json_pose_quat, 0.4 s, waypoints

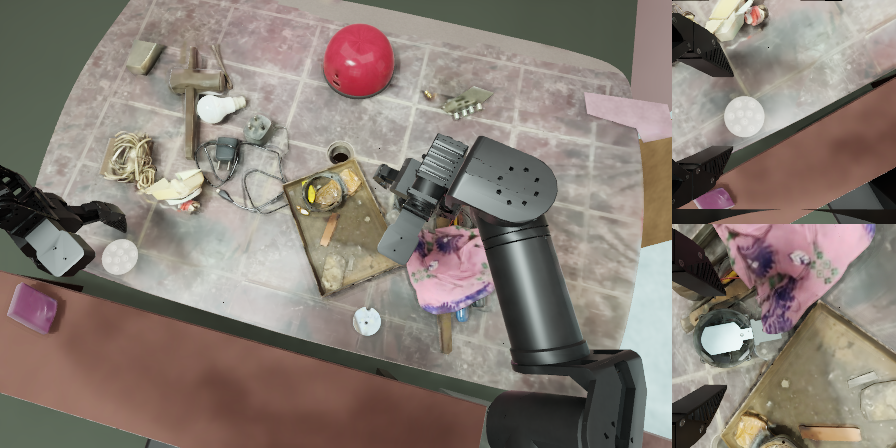R 542 -242 43, 23 -6 -97, 25 97 0, 103. L 301 287 73, 0 0 -100, -86 50 0, 87. Camera 270 -168 761, 25 8 -97, 25 -97 -1
{"right": {"position": [0.542, -0.242, 0.043], "rotation": [0.117, 0.127, 0.985, -0.013], "gripper": 0.103}, "left": {"position": [0.301, 0.287, 0.073], "rotation": [0.000, -0.498, 0.867, -0.002], "gripper": 0.087}}

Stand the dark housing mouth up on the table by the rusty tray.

{"right": {"position": [0.543, -0.245, 0.027], "rotation": [0.118, 0.124, 0.985, -0.021], "gripper": 0.102}, "left": {"rotation": [0.000, -0.498, 0.867, -0.001]}}
